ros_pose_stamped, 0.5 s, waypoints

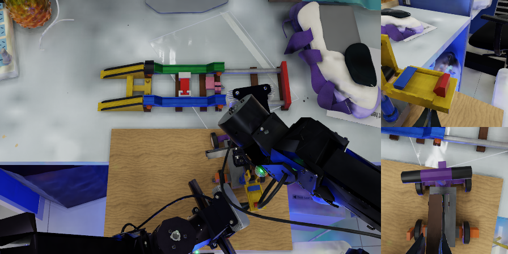R 246 -120 158, 46 7 -89, 15 -99 0, 11. L 140 -120 98, 43 -87 -25, -90 -44 -1, 0. Camera -5 -2 855, 37 -2 -93, -4 -100 1
right_pose: {position: {x: 0.2458, y: -0.1202, z: 0.1578}, orientation: {x: -0.969, y: -0.071, z: -0.236, w: 0.017}}
right_gripper: {position: 0.0107}
left_pose: {position: {x: 0.1397, y: -0.1197, z: 0.0979}, orientation: {x: 0.670, y: -0.421, z: 0.521, w: 0.321}}
left_gripper: {position: 0.0000}

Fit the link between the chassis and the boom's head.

right_pose: {position: {x: 0.2494, y: -0.1196, z: 0.1485}, orientation: {x: -0.972, y: -0.066, z: -0.225, w: 0.017}}
right_gripper: {position: 0.0000}
left_pose: {position: {x: 0.1398, y: -0.1196, z: 0.0978}, orientation: {x: 0.670, y: -0.421, z: 0.520, w: 0.321}}
